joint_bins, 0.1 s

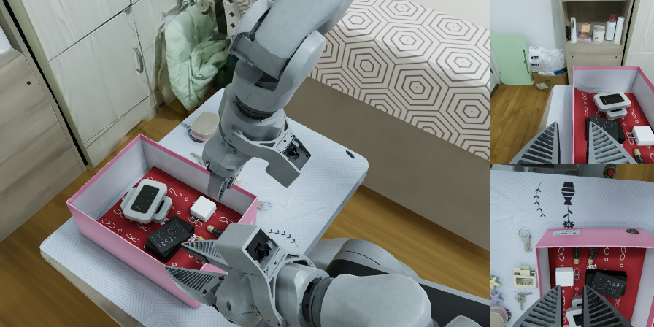R joints 45 0 -123 -91 5 7 56, 491 105 164, 27 1 -96, -6 100 0, 23. L joints 104 9 -6 -162 -32 67 27, 451 246 171, 85 6 -52, 7 -100 0, 34. Camera 191 442 787, 37 -50 -78, -80 -60 0

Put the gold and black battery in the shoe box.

129 127 128 127 129 128 128 52 128 128 128 127 128 128 128 76
